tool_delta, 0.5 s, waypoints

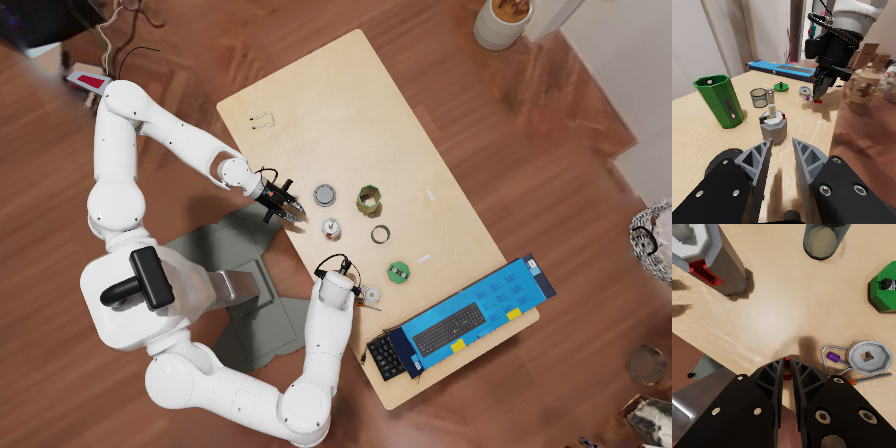R 9 1348 11, 7 98 18, 90 1 -44, 9. L -107 1291 205, 75 49 -43, -50 0 -87, 23. Camera 1407, 0 99 14, 100 0 0

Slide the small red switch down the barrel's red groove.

R543463482508565492491 L500500500500500500501
